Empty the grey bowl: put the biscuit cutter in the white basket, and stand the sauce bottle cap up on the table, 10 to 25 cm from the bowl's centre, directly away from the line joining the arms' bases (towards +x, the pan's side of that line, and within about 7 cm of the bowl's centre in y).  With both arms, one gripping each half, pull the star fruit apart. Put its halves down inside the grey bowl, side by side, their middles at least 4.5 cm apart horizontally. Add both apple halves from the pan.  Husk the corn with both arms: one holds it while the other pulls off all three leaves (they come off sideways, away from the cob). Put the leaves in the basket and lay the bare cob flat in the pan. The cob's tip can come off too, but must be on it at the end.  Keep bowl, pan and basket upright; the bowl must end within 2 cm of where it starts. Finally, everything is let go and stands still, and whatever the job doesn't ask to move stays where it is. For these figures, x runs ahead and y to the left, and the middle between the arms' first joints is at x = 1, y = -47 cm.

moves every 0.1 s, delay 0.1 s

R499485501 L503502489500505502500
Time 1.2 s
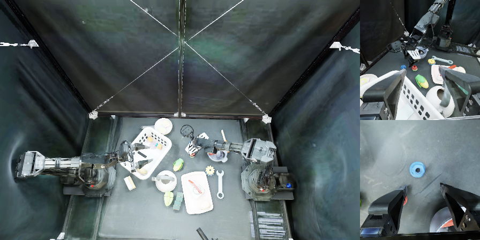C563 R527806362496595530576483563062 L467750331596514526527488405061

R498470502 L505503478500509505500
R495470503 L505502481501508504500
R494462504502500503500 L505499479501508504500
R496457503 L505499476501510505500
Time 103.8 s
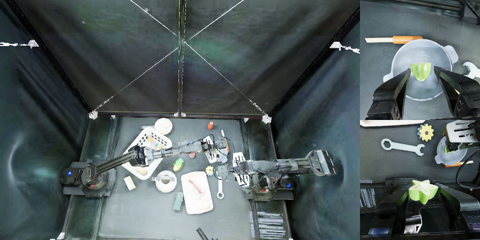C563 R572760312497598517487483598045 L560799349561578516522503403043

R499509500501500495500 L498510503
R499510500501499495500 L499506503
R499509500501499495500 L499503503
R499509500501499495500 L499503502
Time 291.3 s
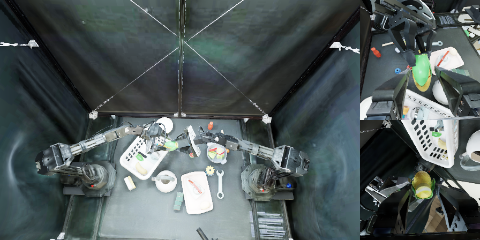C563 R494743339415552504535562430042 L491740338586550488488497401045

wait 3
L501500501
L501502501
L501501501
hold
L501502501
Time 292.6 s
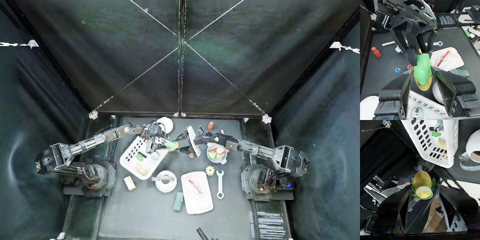C563 R494743339415552503535562430042 L491740339586550488489496401032

L501502500501500500468
L501502501
hold
L501502500
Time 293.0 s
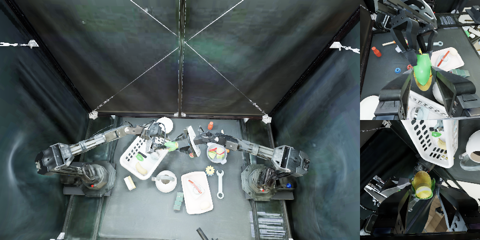C563 R494743339415552504535562430042 L491740339586550489489496401032

hold
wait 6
L501501500500501501514
L500502500500501501509
L501501500500501501508
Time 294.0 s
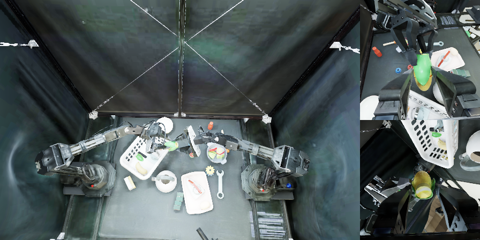C563 R494743339415552504535562430042 L491741339586550489489497401037

hold
hold
L501498500
L502499500
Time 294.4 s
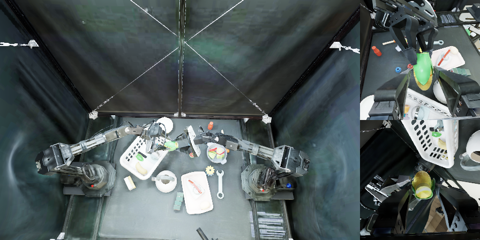C563 R494743339415552504535562430042 L491741339585551489489497401041

L502500500
L502499500
L502498500
L502498500
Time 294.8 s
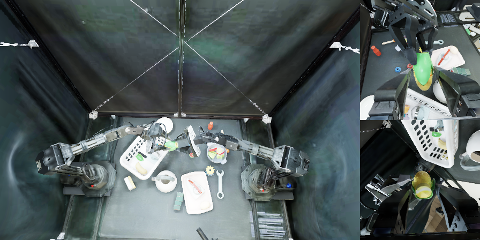C563 R494743339415552504535562430042 L491742339585551488488497401041

L501498500
L501498500
L501498499
L501498500
L501498500
L501498500
L501498500
L501498500
L501498500
L501498499
L501498500
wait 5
L500499500500500500460
L500499500500500500460
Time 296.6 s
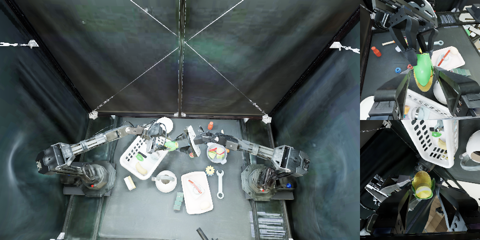C563 R494743339415552504535562430042 L492741339585551488488497401041

L500500501500499500467
L500500501500499500467
L500500501500499500467
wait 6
R500499500500500500520
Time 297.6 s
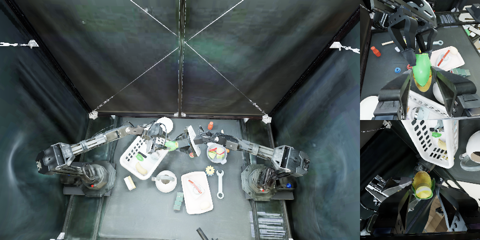C563 R494743339415552504535562430042 L492741339585551488488497401033

R500499500500500500520
R500499500500500500517
hold
hold
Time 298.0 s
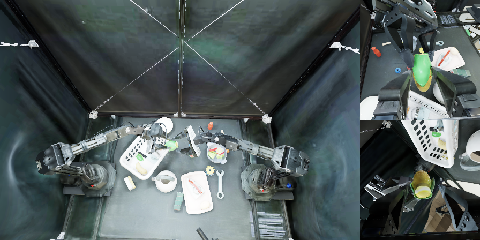C563 R494743339415552504535562430060 L492741339585551489489497401033

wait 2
R503497500
R505494501
R505495501509495499500
R504498503517491499500
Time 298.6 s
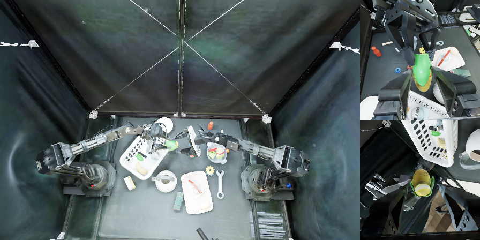C563 R495743338415552503536563431060 L492741339585551489489497401033

R502498503530483499500
R501497503539477499500
R501497504543475499500
R501498504544475499500
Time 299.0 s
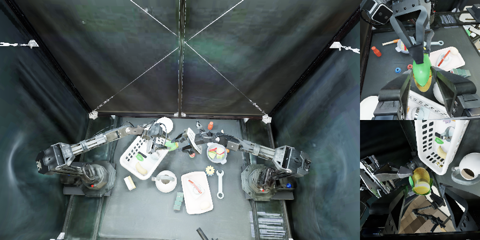C563 R495742338415553503549581469060 L492741339585551489489497401033

R501499504544475499500
R500498505545474499500
R500497505545474499500
R500498505544475498500
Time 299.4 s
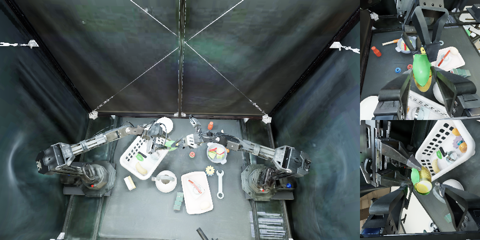C563 R495742338415552503550579535060 L492741339585551489489497401033

R500499504544475498500
R500498503544474498500
R500500503544474498500
R499499502543474499500
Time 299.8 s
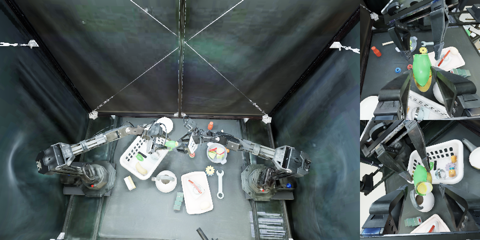C563 R496742339415553504531543585060 L492741339585551489489497401033

R499499501535479499500
R499499501527484499500
R499498501515491500500
R498498501506497501500
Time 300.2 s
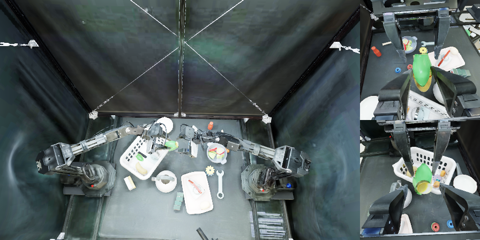C563 R496742339415553504508506600060 L492741339585551489489497401033

R499497501
R499498501
hold
hold
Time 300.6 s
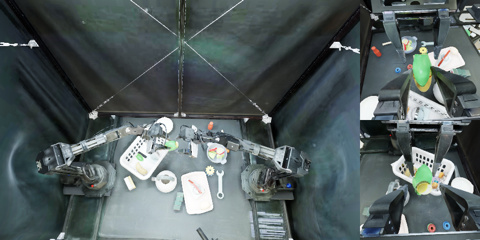C563 R496742339415552504505500600060 L492741339585551489489497401033

hold
R497501500499500502500
R495503500497500503500
R494506501496500504500
R496510502496500501500
R499510503497501500500
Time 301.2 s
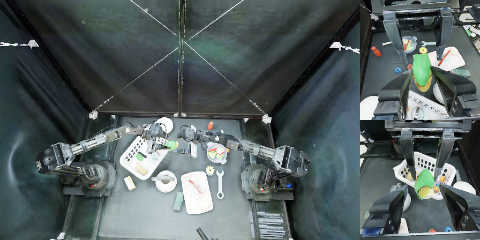C563 R494740338413548502503501600060 L492741339585551489489497401033

R501509504
R502509505499502498460
R502509505499501498460
R502509504499501498460
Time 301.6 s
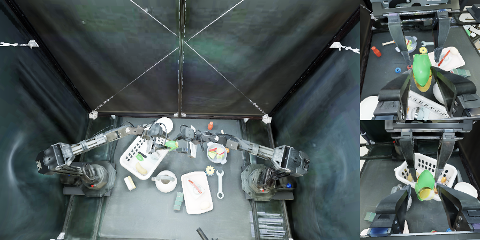C563 R493740338412547502504503600040 L492741339585551489489497401033

R502509502499501498467
R501509503499501498467
R502509502499501498467
R501509502
